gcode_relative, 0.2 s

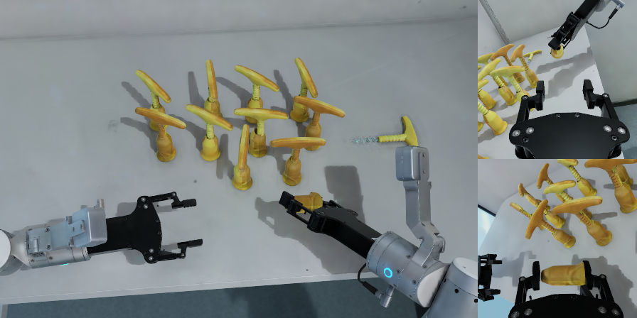R 555 -101 90, 69 63 -35, 33 -71 -63, 53. L 517 60 99, 17 -99 -1, -94 -16 -31, 47. Camera 149 1 870, 52 -1 -85, -1 -100 1

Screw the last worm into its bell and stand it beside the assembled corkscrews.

T1 G91 G1 X-15.2 Y35.6 Z3.3 A11.8 B2.8 C5.7 S12.9
T2 G91 G1 X-0.6 Y-1.0 Z0.0 A0.0 B0.0 C0.0 S47.8
